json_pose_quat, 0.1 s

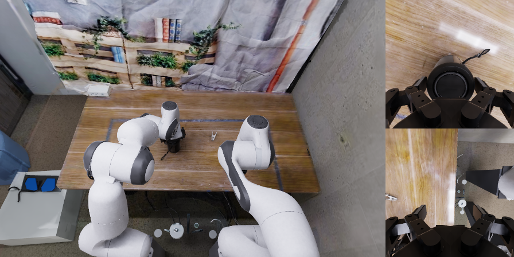R 326 -240 299, 0 1 -100, -100 0 0, 85. L 563 78 86, -1 0 -100, -34 94 1, 85. Camera -101 -15 1239, 55 -2 -84, -1 -100 1
{"right": {"position": [0.326, -0.240, 0.299], "rotation": [0.002, -0.707, 0.707, 0.003], "gripper": 0.085}, "left": {"position": [0.563, 0.078, 0.086], "rotation": [0.003, 0.173, -0.985, -0.002], "gripper": 0.085}}

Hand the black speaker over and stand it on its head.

{"left": {"position": [0.563, 0.078, 0.078], "rotation": [0.001, 0.174, -0.985, -0.003]}}
